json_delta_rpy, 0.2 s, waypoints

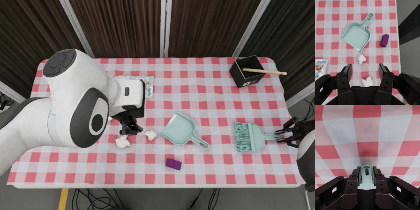R 427 -508 40, -1 54 -84, -100 -2 0, 23. L 393 60 279, 1 -34 -94, -100 -4 0, 51. Camera 186 -15 890, 39 3 -92, 5 -100 -1

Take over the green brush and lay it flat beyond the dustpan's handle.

{"right": {"position": {"x": 0.2, "y": -0.7, "z": -10.6}, "rotation": {"roll": -0.1, "pitch": -0.1, "yaw": 0.1}, "grip": 0.00}, "left": {"position": {"x": 0.0, "y": -0.1, "z": 0.1}}}
